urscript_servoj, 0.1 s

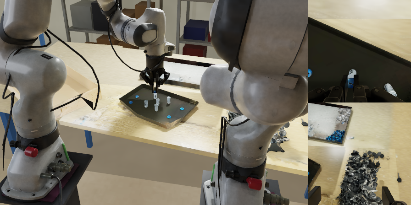R joints -3 -63 -7 -161 -3 127 -10, 355 -352 400, 49 -1 -87, 3 -100 3, 88. L joints -11 25 -15 -124 12 148 -36, 501 42 51, 0 -1 -100, 0 -100 1, 12. Camera -644 -195 684, 84 18 -51, 20 -98 0
servoj([-0.0579, -1.1015, -0.1152, -2.8099, -0.0512, 2.2161, -0.1679]) # right
rq_move(0) # right
servoj([-0.1970, 0.4334, -0.2667, -2.1657, 0.2075, 2.5753, -0.6327]) # left
rq_move(220) # left

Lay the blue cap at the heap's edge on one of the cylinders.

servoj([-0.1992, 0.4460, -0.2636, -2.1550, 0.2115, 2.5754, -0.6336]) # left
rq_move(255) # left
